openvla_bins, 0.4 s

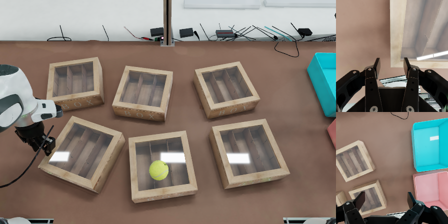R 540 -271 639, -1 55 84, 98 16 -9, 88. L -459 141 797, -11 71 70, 94 30 -15, 49. Camera 881, 0 -51 -86

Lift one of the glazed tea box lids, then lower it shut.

128 128 128 128 128 128 255 128 132 133 127 128 128 143
